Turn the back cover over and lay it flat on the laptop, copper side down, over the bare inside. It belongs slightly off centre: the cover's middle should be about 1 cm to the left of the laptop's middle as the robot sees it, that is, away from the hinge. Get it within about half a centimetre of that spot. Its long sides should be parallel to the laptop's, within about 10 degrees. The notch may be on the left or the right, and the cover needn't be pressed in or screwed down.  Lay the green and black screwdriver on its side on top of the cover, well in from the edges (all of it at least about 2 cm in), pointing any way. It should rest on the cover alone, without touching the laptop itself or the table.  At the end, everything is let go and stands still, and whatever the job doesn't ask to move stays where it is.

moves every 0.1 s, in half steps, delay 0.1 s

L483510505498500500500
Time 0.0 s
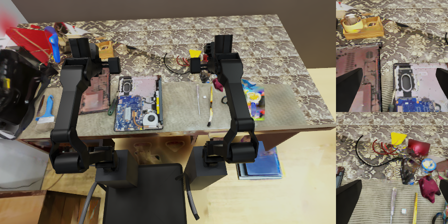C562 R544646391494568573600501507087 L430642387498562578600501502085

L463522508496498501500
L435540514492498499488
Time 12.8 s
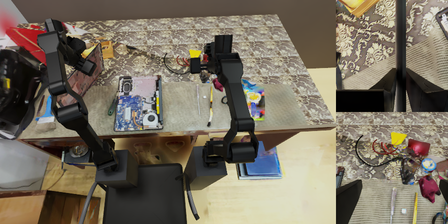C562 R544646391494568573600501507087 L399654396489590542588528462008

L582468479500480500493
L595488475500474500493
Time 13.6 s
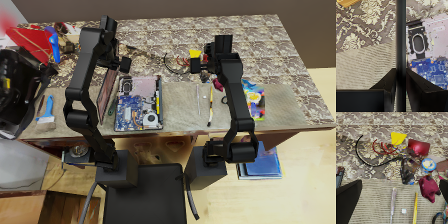C562 R544646391494568573600501507087 L438648387477590537595528490008

L570504483500482500493
L545510489500488500493
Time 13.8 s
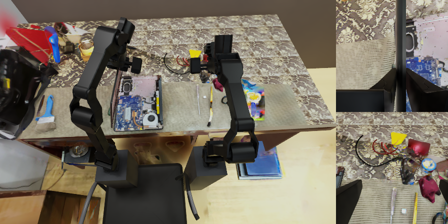C562 R544646391494568573600501507087 L447648384474590535596529498008

L515510496
L504504497
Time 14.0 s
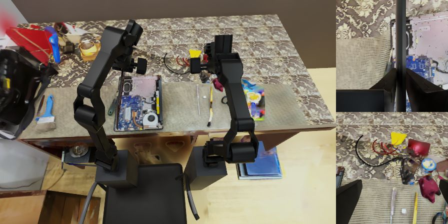C562 R544646391494568573600501507087 L451649384473590534596529501008

hold
hold
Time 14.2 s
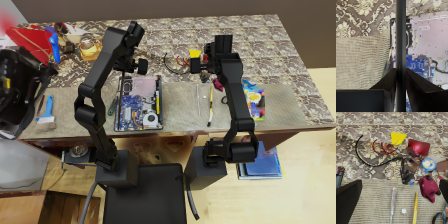C562 R544646391494568573600501507087 L451650383472590534596529502008

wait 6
L502514500
L504526497500498500493
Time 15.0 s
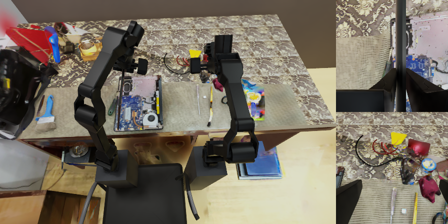C562 R544646391494568573600501507087 L451650383472590534596529502008

L502528498
L500526500
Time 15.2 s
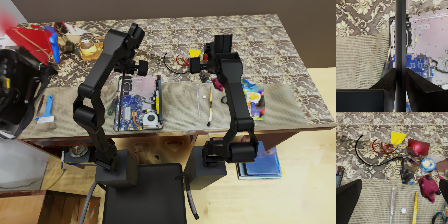C562 R544646391494568573600501507087 L451653383472590534596529502008

L508518501498500500514
L516516499496498503508
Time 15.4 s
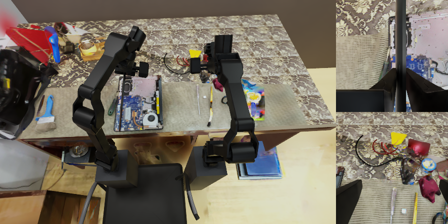C562 R544646391494568573600501507087 L451654383472589535596529503008

L534526499486496504521
L551532500483494505508
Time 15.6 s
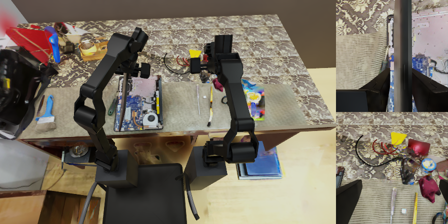C562 R544646391494568573600501507087 L453656383471590532595530502020

L557538501485496504524
L555542501488496504513
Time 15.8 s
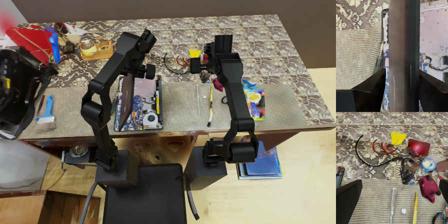C562 R544646391494568573600501507087 L459659383469591527595532502033

L551548502488496504524
L549550500489494506513
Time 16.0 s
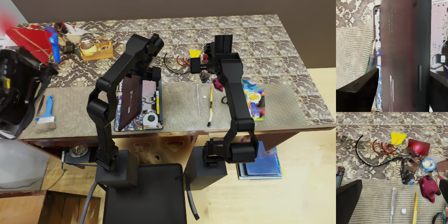C562 R544646391494568573600501507087 L465665383468592524594533502051

L545556501489494506524
L541558502489496506512
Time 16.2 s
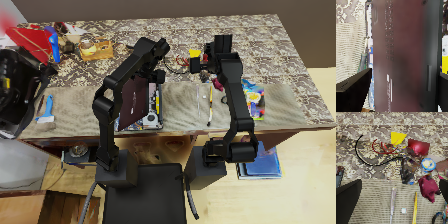C562 R544646391494568573600501507087 L470671383466592521594534503066

L537564502489496506514
L536570500489494506500
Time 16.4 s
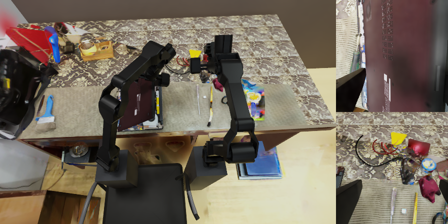C562 R544646391494568573600501507087 L473675383464592518593536502077

L535576501488494504500
L531578501488496502500
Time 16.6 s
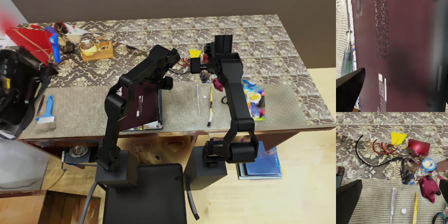C562 R544646391494568573600501507087 L476682383462592514593538503079

L522568501491496495500
L516562499493498493500
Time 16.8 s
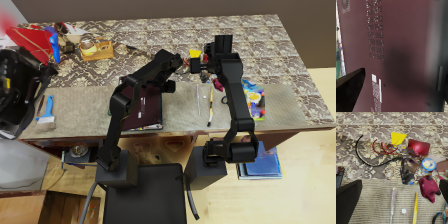C562 R544646391494568573600501507087 L479690383462592510593538502079

L508552499496498490500
L506542499498500488500
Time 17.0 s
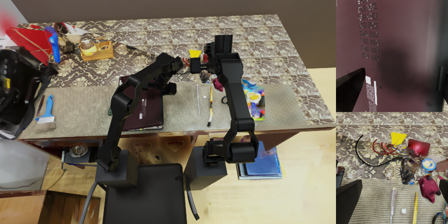C562 R544646391494568573600501507087 L481696383465593508594535503079

L502530500500500486500
L500522500500500486500
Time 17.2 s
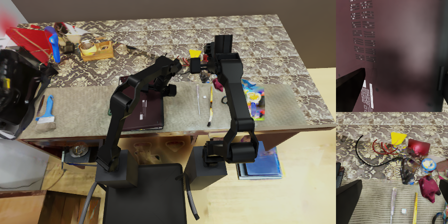C562 R544646391494568573600501507087 L481700383470595508595530503079

L494516499501500484500
L489512498501500482500
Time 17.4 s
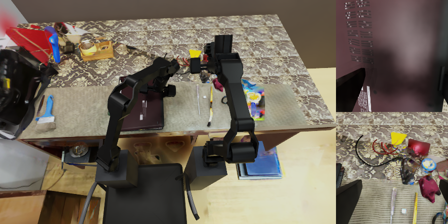C562 R544646391494568573600501507087 L481702383475597508597525503079

L488510498501500482500
L488512498499500482500
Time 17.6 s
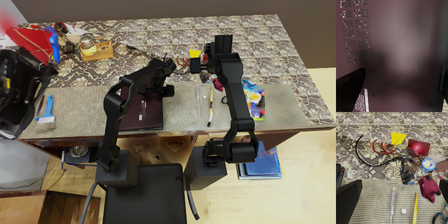C562 R544646391494568573600501507087 L480702383480598508598520503079

L489512498499500484500
L490514500498500488500
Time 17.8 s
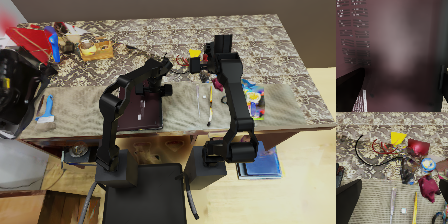C562 R544646391494568573600501507087 L478704383488599508599512503080

L496504499499500494500
hold
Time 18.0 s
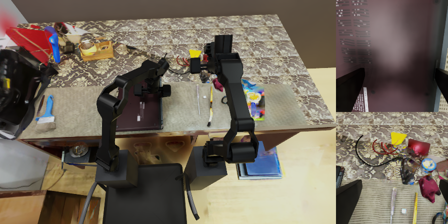C562 R544646391494568573600501507087 L478704383490599508599510504080

hold
hold
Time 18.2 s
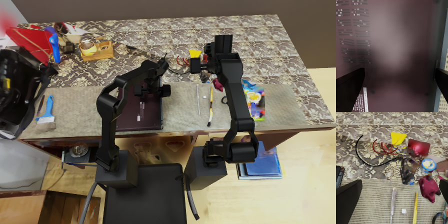C562 R544646391494568573600501507087 L478704383490599508599509503080

hold
L496502499
L493502497
L494502499
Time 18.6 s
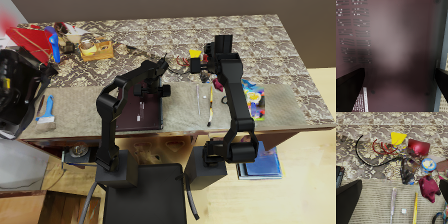C562 R544646391494568573600501507087 L477704383490599508600509503080

hold
hold
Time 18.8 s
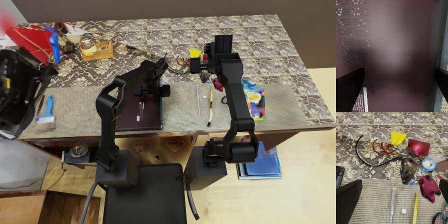C562 R544646391494568573600501507087 L477704383491599508600509503080

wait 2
L506480499
L512458500
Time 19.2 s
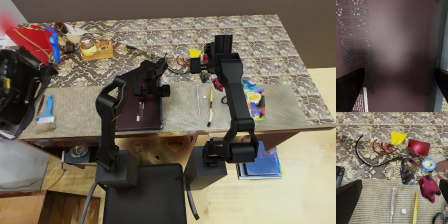C562 R544646391494568573600501507087 L477703383491599508600509503080

L502424500502500500495
L491402497502502498495
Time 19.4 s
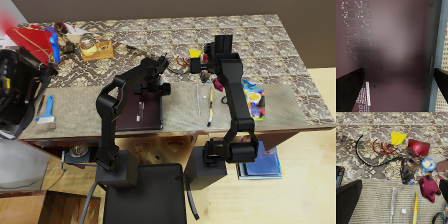C562 R544646391494568573600501507087 L478696382490599508599510503078

L439426483501506496489
L394464470499512494500
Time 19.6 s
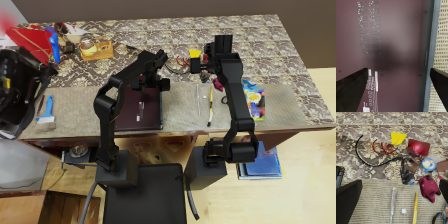C562 R544646391494568573600501507087 L475689382491599509600509503072

L365498465499514494487
L363506463499514494500
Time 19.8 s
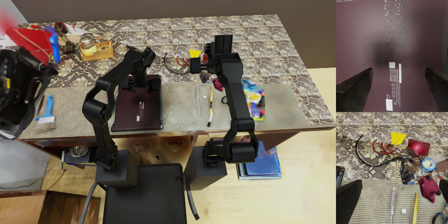C562 R544646391494568573600501507087 L463686379493599508600507499063

L360510461499514494487
L360510461499514492500
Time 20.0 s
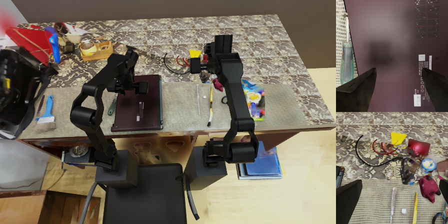C562 R544646391494568573600501507087 L449687375496600508600505494054

L377516467501512492489
L392522470501512494500
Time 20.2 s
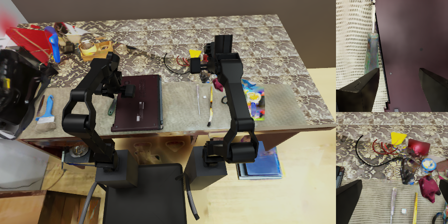C562 R544646391494568573600501507087 L435688371499600508599502489047

L441532485501508496500
L479538495
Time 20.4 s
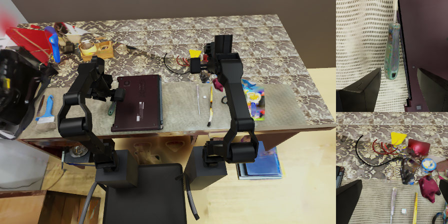C562 R544646391494568573600501507087 L423691368501600508599500484043

L502524500
L502508500
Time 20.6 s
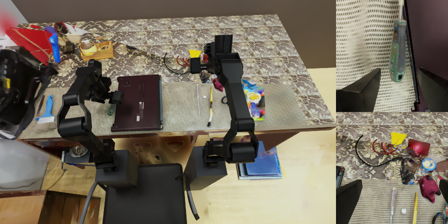C562 R544646391494568573600501507087 L424694368502600508599499485043

hold
hold
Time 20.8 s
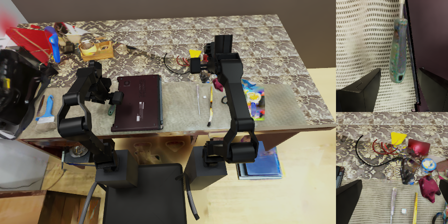C562 R544646391494568573600501507087 L424694367502600508599499485043

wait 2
L494518491
L487534482
L487544480
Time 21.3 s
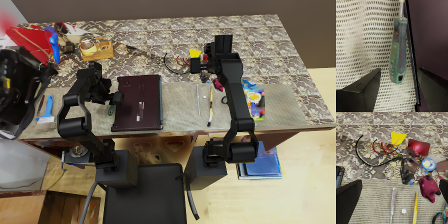C562 R544646391494568573600501507087 L423696366502600508599499485043

L490544485
L495538493
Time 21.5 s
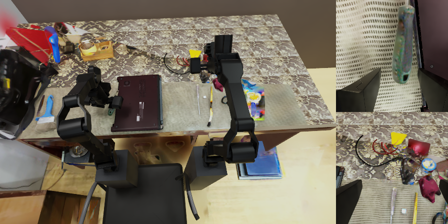C562 R544647391494568573600501507087 L422702364502600508599499485043

L497532496498502500500
L500528500
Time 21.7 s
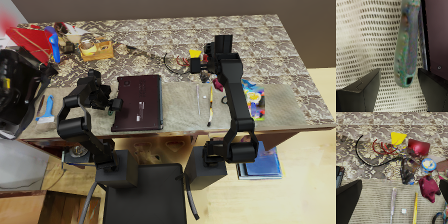C562 R544647391494568573600501507087 L421705364502600508599499485043

L500528500
L500516500500500500486
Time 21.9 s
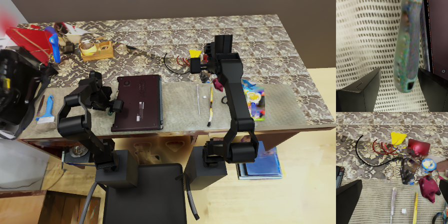C562 R544647391494568573600501507087 L421707364502600508599499484043

L502506498500500500486
L502502498500500500464
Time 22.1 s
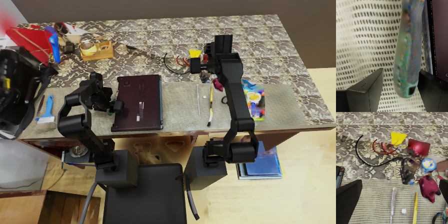C562 R544647391494568573600501507087 L422708364502600508599499484030

L500502500500500500477
L500502500500500500482
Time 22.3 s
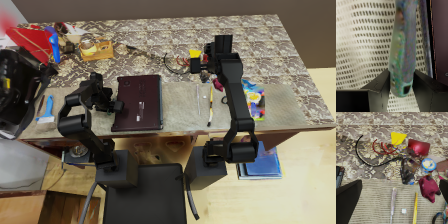C562 R544647391494568573600501507087 L422709364502600508599499484019

L500502500500500500482
L500502500500500500483
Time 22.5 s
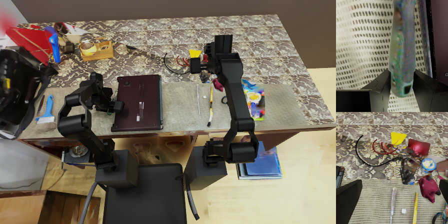C562 R544647391494568573600501507087 L422709364502600508599499484019

hold
L500480500
L500458500
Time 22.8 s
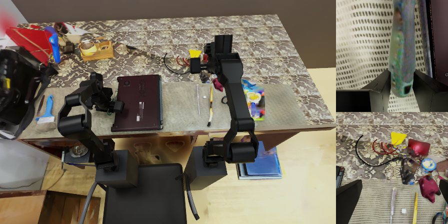C562 R544647391494568573600501507087 L422708364502600508599499484019

L509440503
L519434503
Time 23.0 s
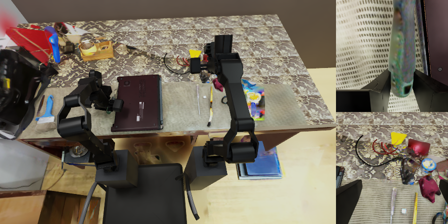C562 R544647391494568573600501507087 L422702364502600507599499484019

L550454508
L575476510
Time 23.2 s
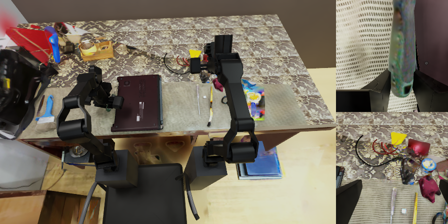C562 R544647391494568573600501507087 L425698364502600508599499484019

L591492512
L593496512
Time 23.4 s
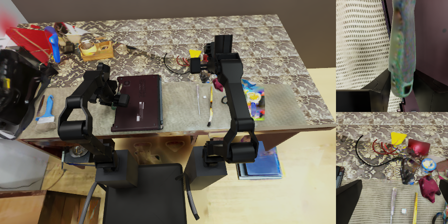C562 R544647391494568573600501507087 L433696365502600508599499484019

L581508512
L569516511
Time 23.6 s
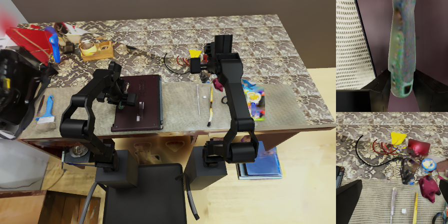C562 R544647391494568573600501507087 L442696366502600508599499484019

L535528507
L512532502
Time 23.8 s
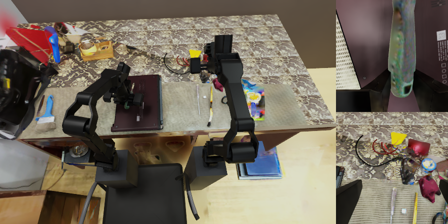C562 R544647391494568573600501507087 L448698367502600508599499484018

L498528500
L498520500
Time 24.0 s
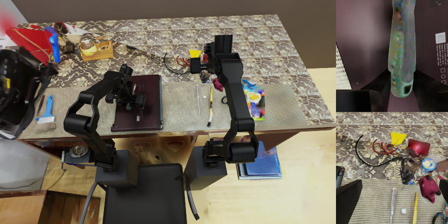C562 R544647391494568573600501507087 L449702367502600508599500484018

L500510502
hold
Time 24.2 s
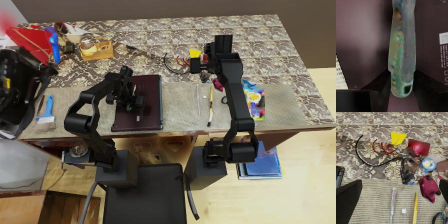C562 R544647391494568573600501507087 L449703367502600508599500484018

hold
hold
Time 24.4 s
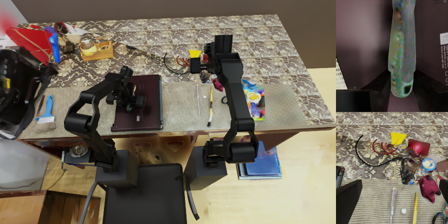C562 R544647391494568573600501507087 L449703367502600508599500484018

L500500500500500498517
L500498500500500498517
L500498500500500500526
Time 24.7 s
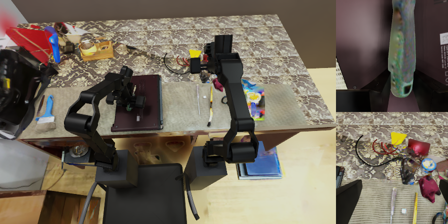C562 R544647391494568573600501507087 L449703367502600508599499484027

L500496502500500500509
L500478500500500500514
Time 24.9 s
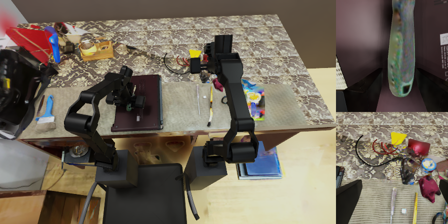C562 R544647391494568573600501507087 L449703368502600508599499484041

L500460498500500500508
L504438499502498500520
